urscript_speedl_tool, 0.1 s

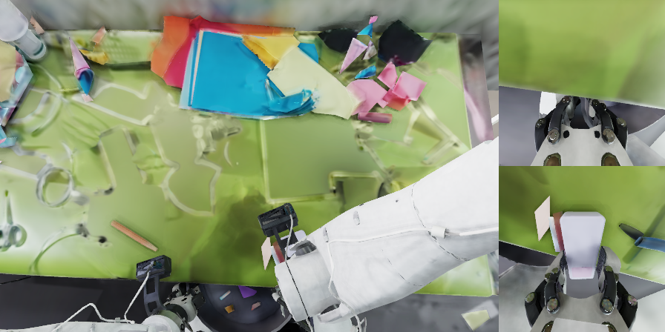R 79 725 5, 2 99 10, 92 -6 38, 59. L -164 819 -49, 13 91 40, 92 -26 28, 8. Camera 752, -4 96 29, 100 4 0

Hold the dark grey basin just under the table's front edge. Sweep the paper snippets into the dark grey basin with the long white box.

speedl(in_tool([0.050, -0.046, 0.001, 0.05, 0.06, -0.66]), a=5) # right
rq_move(212) # right
speedl(in_tool([0.000, 0.000, 0.000, 0.00, 0.00, 0.00]), a=5) # left
rq_move(255) # left
